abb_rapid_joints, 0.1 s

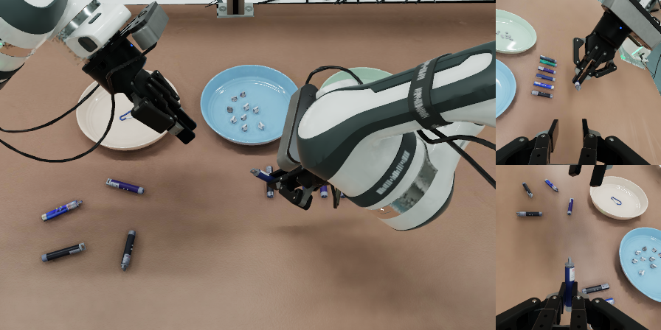R joints 15 25 35 -126 64 181 -99, 452 -61 117, 22 54 -81, 97 -24 10, 12. L joints -2 33 -29 -101 -40 123 78, 501 79 187, -34 -67 -66, -89 1 45, 35. Camera -8 -2 854, 55 -1 -83, -1 -100 1
T_ROB_R: MoveAbsJ [15.4,24.9,34.5,-126.1,64.4,180.5,-99.3], vmax, fine, tool0;
T_ROB_R: g_MoveTo 11.7;
T_ROB_L: MoveAbsJ [-2.2,32.6,-28.7,-101.2,-39.7,122.6,77.6], vmax, fine, tool0;
T_ROB_L: g_MoveTo 35.0;

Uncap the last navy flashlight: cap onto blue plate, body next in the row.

T_ROB_R: MoveAbsJ [20.3,28.4,32.4,-121.1,67.3,183.7,-88.7], vmax, fine, tool0;
T_ROB_R: g_MoveTo 0.0;
T_ROB_L: MoveAbsJ [-0.9,35.6,-31.8,-100.2,-41.0,125.6,91.7], vmax, fine, tool0;
T_ROB_L: g_MoveTo 35.4;
